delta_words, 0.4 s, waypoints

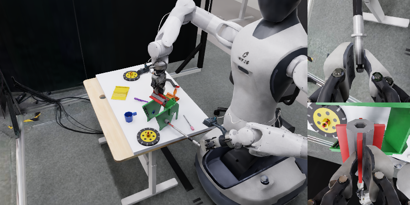R 21 762 1020, -5 100 -8, 71 9 69, 6. L 240 915 793, -68 65 34, 67 38 63, 11. Camera 971, 0 63 78, 100 0 0

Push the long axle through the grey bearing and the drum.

R down 8 away 2 tipaway 2 cw 1 tipright 1 close 6 L right 0 close 11
